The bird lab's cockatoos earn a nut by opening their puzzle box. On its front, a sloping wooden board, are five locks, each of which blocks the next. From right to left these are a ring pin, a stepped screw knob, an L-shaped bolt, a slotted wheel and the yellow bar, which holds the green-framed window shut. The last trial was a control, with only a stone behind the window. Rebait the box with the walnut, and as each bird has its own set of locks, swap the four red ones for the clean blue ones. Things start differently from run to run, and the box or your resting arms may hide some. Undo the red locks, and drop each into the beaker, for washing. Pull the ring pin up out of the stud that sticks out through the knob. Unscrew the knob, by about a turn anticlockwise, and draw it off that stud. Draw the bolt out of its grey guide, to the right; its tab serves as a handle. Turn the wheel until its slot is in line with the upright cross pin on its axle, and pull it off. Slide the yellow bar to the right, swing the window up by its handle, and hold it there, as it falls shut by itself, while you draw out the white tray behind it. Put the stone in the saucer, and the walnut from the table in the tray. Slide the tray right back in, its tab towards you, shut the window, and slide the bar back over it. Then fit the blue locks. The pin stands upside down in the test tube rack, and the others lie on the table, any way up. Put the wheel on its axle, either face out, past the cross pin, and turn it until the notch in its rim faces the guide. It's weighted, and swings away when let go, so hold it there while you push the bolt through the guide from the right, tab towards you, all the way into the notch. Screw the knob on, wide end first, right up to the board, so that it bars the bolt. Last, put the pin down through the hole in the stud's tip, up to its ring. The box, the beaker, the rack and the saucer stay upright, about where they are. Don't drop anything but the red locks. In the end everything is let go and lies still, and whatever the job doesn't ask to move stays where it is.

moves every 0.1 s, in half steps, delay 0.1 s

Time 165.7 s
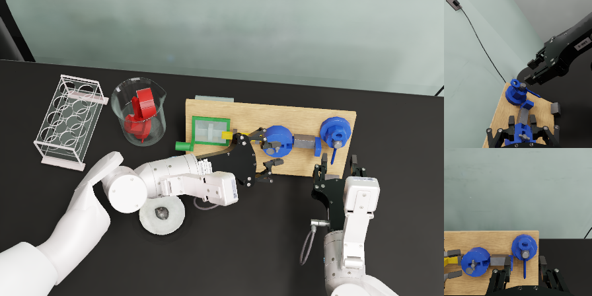C564 R552715345507517598600500492040e602680226 L528715346593517531515560421023e421681264

hold
hold
hold
hold
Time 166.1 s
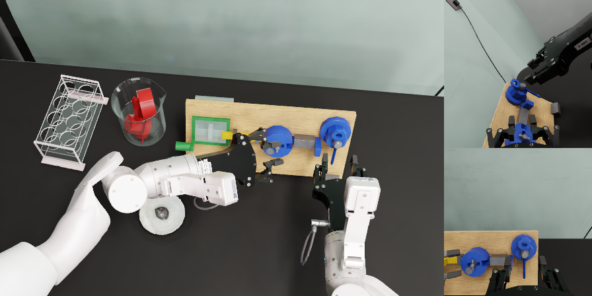C564 R553715345508517598600500492040e602680226 L528715346593517531515560421023e421681264

hold
hold
hold
hold
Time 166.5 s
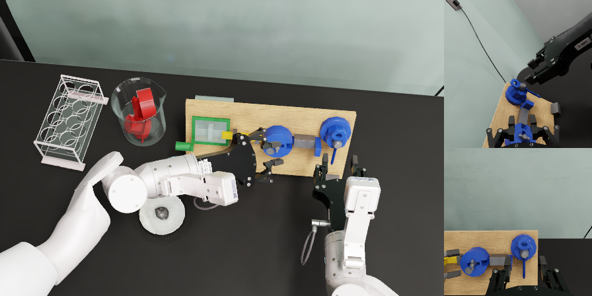C564 R553715345508518598600500492040e602680226 L528715346593517531515560421023e421681264

hold
hold
hold
hold
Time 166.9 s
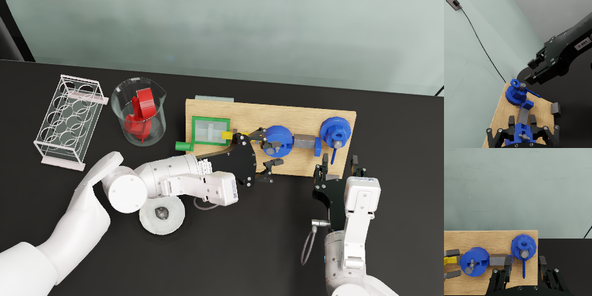C564 R553715345508518598600500492040e602680226 L528715346593517531515560421023e421681264

done
